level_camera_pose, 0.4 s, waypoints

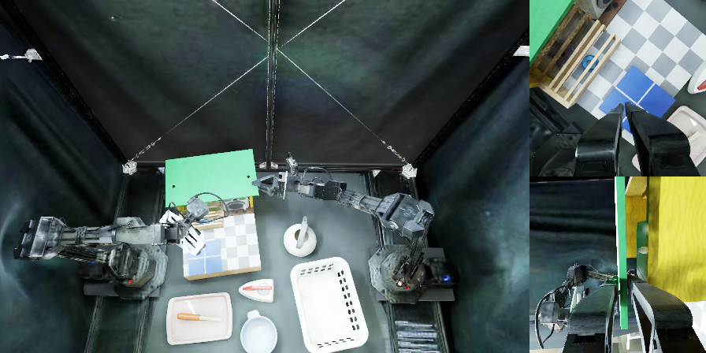R -31 1011 471, -99 2 15, 2 100 0, 7. L -211 997 293, 27 91 30, 74 0 -67, 0. Camera 1244, 0 90 44, 100 0 0
R492753368401502515502600500007 L447749323527591530574500433000

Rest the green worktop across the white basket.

R493750368401500515500600501000 L447749323527591530575500433000
